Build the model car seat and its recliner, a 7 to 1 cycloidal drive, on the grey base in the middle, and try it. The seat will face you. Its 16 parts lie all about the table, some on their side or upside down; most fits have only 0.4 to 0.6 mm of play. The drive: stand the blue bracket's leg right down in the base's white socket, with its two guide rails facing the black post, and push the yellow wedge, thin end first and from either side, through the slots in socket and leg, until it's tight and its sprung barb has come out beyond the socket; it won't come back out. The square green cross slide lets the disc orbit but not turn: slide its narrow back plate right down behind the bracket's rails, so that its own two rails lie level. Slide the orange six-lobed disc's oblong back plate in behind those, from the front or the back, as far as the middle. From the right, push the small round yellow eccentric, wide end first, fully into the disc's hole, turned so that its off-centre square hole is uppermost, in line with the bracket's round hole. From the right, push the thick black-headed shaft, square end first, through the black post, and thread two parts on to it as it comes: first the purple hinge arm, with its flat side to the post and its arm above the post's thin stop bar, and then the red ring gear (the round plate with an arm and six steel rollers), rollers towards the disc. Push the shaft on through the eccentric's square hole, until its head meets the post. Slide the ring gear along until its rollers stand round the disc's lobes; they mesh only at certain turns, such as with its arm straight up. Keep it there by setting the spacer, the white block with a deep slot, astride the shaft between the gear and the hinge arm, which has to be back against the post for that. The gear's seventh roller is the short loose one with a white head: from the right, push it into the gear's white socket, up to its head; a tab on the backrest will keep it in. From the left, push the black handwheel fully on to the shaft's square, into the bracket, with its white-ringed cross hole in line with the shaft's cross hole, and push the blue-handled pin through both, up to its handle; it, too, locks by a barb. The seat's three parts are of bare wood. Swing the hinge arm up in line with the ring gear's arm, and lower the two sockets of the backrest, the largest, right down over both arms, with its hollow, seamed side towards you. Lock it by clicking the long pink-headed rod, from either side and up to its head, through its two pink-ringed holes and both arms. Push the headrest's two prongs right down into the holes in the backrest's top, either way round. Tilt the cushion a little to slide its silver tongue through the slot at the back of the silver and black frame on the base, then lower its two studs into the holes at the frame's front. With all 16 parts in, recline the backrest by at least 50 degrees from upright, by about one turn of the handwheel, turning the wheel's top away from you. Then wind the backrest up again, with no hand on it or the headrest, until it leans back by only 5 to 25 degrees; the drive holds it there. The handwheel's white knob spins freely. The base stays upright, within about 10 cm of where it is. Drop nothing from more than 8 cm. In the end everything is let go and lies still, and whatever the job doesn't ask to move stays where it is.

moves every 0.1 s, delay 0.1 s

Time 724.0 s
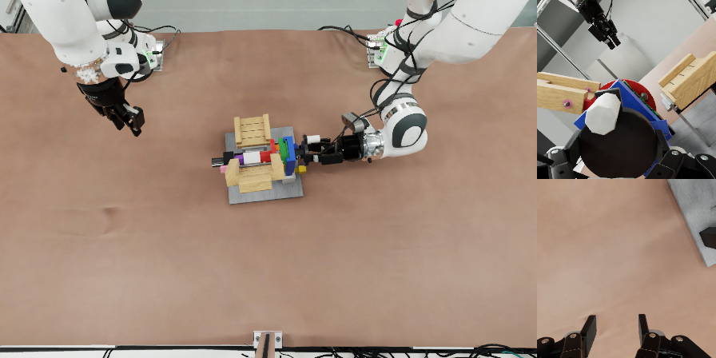C570 R409662343495599484592499460048e378565465 L519693341401500488491569572077e615588401

hold
hold
hold
hold
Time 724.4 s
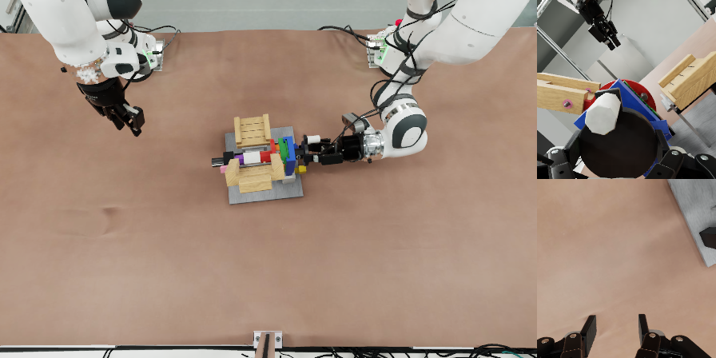C570 R409662343495599484592499460048e378565465 L519693341401499489491569572077e615588400

L500501500500500500514
L500501500500500500512
L500501500500500500512
L500500499500500500507
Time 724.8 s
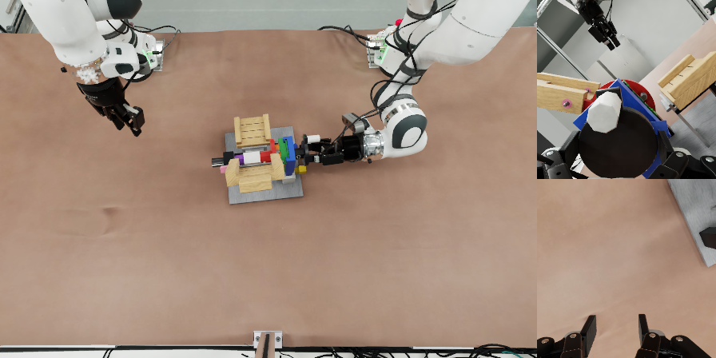C570 R409662343495599484592499460048e378565465 L519693341401500489492568573086e615588400

L498495498
L497492498
L497492499
L497493499
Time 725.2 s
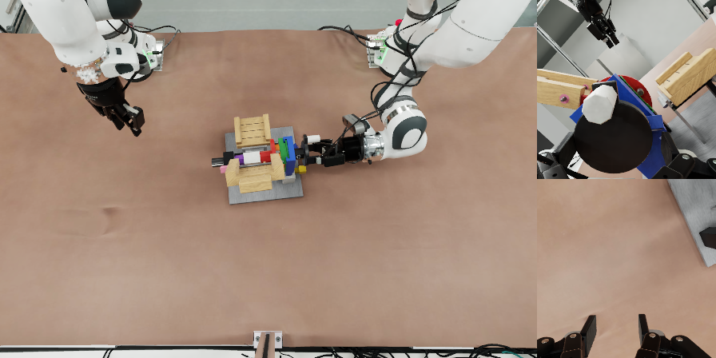C570 R409662343495599484592499460048e378565465 L520695341401500489492568573089e615589399

L497494501
L498494502
L498495502
L512496503
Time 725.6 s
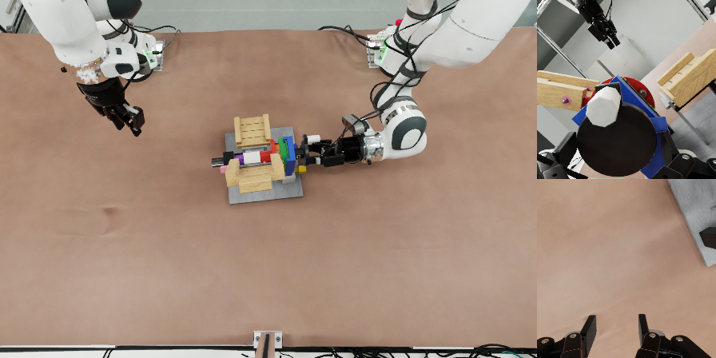C570 R409662343495599484592499460048e378565465 L519694341401499489492568573089e615589399

L525497504
L525498504
L531498505
L532498506
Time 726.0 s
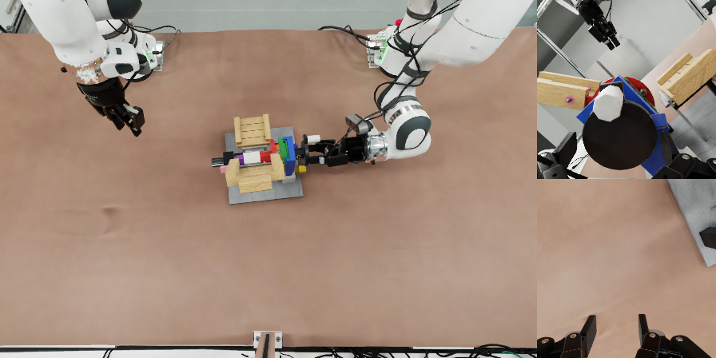C570 R409662343495599484592499460048e378565465 L522693341401499489492569572089e616588400

L531498507
L525498507
L521497507
L518497507
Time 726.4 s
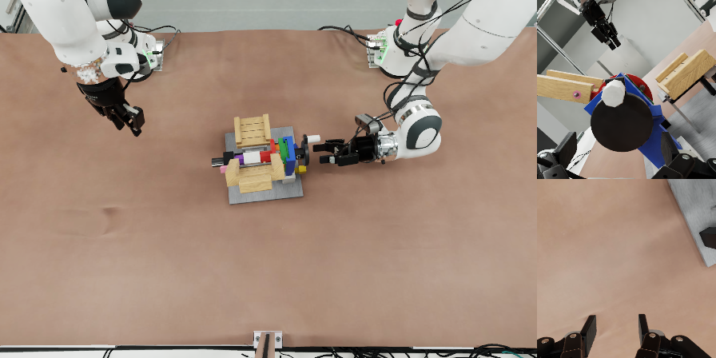C570 R409662343495599484592499460048e378565465 L529694341401499489492569572089e618587400

L517497506e512495504
L518498506e513496503
L516498505
L515498505
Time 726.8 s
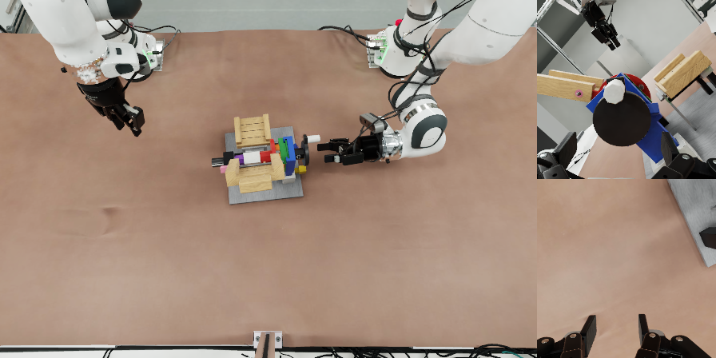C570 R409662343495599485592499460048e378565465 L533694342401500490492569572089e620587401

L514497506
L510497506
L509496506
L509497506
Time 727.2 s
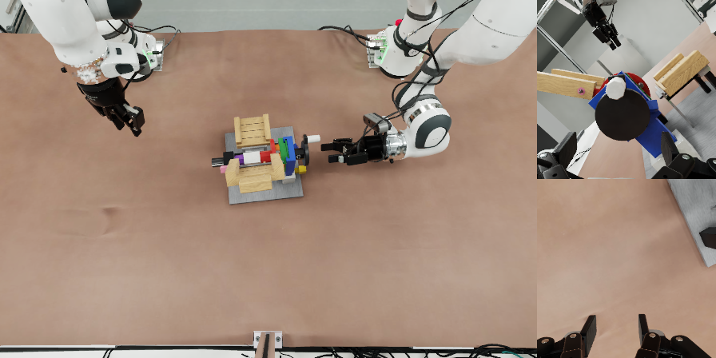C570 R409662343495599485592499460048e378565465 L535694342401500489492568572089e622587401

L508497506477500498500
L507497505455500496500
L507498505438500494500
L507499505431499493500
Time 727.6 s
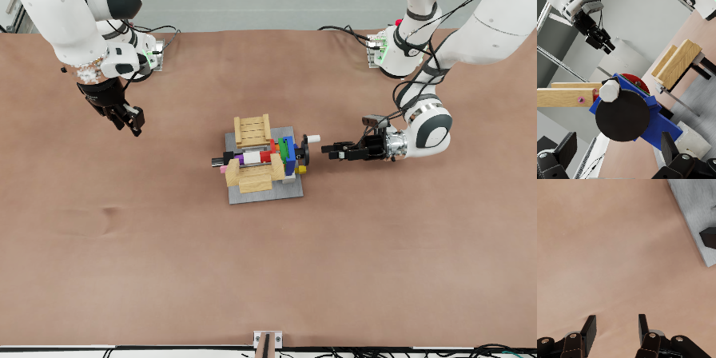C570 R409662343495599485592499460048e378565465 L535693342401499490494585552089e622586401

L507500504428499492500
L506500504427499492500
L505500504426500492500
L504500504426500492500
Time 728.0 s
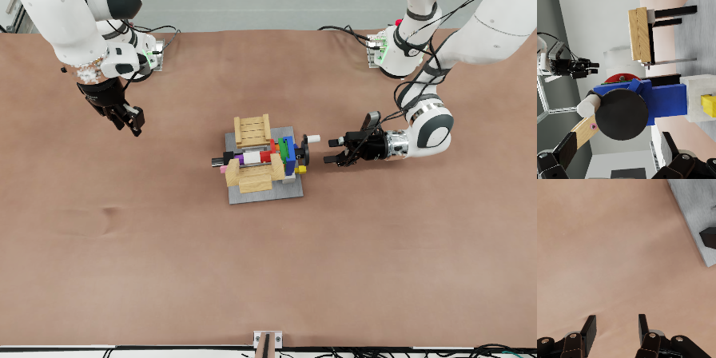C570 R409662343495599485592499460048e378565465 L536694341401499490501598479089e622586401

L503500505426500491500
L503501504426500491500
L503501504426500491500
L504500504426500491500
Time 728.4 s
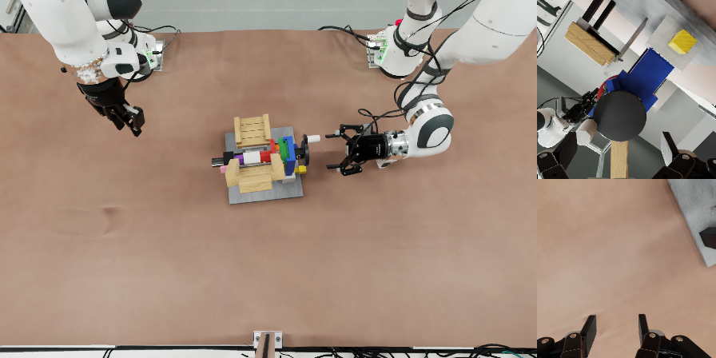C570 R409662343495599485592499460048e378565465 L536694341401500490508555417089e621587401

L504499503449500494500
L504499503471500497500
L504499503487500498500
L503499503494500499500
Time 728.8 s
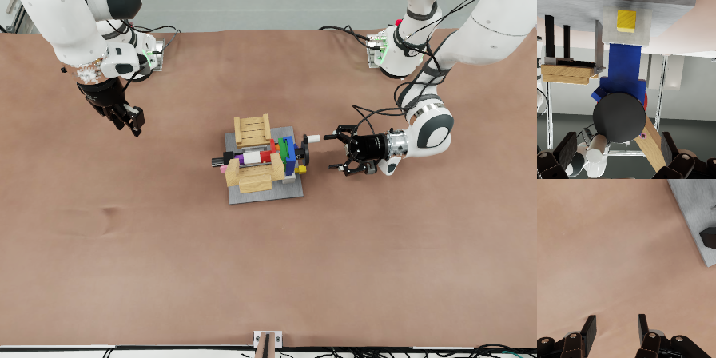C570 R409662343495599485592499460048e378565465 L537693340401500490510507401089e620587401

L503500504496501499500
L503500504497501499500
L503500503
L502500502
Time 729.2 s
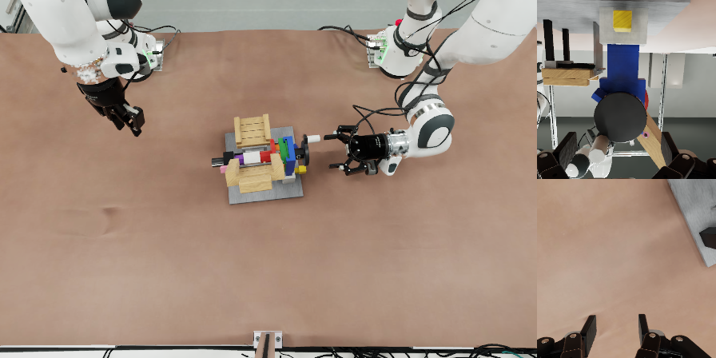C570 R409662343495599484592499460048e378565465 L537693340400500490510503401089e620586401

L501500502
L501500502
L501500502
hold
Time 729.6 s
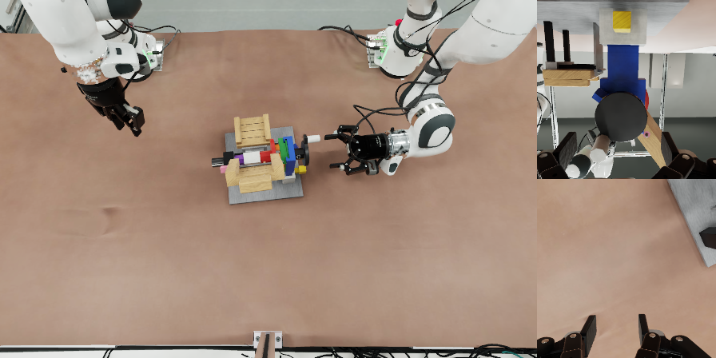C570 R409662343495599484592499460048e378565465 L537693341400501491509503400089e620586401

hold
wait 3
L492500499499500500500
L485500498498500500500
L478500497497499499500
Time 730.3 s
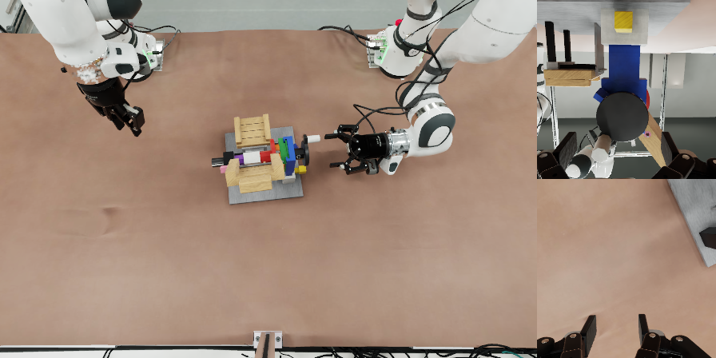C570 R409662343495599484592499460048e378565465 L537693341400501491509502400089e620586402

L473500494496499499500
L474500490497498499500
L477501487499497499500
L481503485500496499500
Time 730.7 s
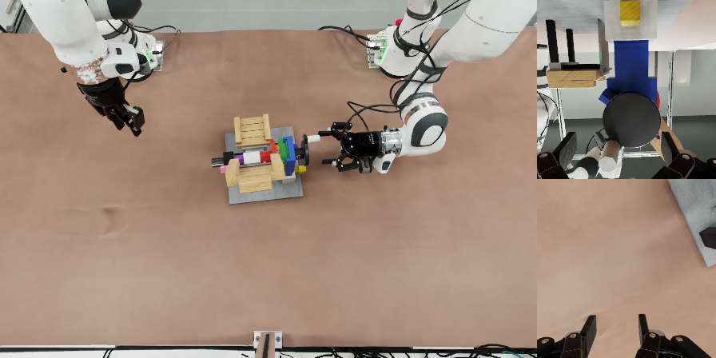C570 R409662343495599484592499460048e378565465 L531692344400500494506499400089e618586402

L483504485500495499500
L483505485500495499500
L483505485501496499500
L482505485501496499500
